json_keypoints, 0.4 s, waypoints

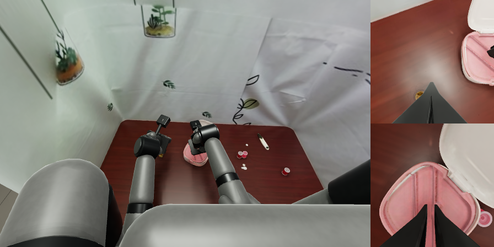R 523 3 47, 40 13 -91, 30 -96 -1, 9. L 518 149 104, 57 -31 -76, -47 -88 1, 0. Base. Camera 64 58 697, 69 0 -72, 0 -100 0
{"right": {"points": [475.4, -12.2, 156.3, 518.7, 17.1, 47.4, 527.3, -10.6, 47.2]}, "left": {"points": [449.5, 186.8, 195.8, 513.1, 140.7, 104.5, 522.5, 158.3, 104.4]}, "base": [0.0, 0.0, 0.000]}

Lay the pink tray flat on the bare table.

{"right": {"points": [476.4, -13.7, 156.6, 521.0, 11.4, 47.6, 527.0, -7.7, 47.4]}, "left": {"points": [449.5, 186.7, 195.8, 513.0, 140.6, 104.5, 522.4, 158.2, 104.3]}}
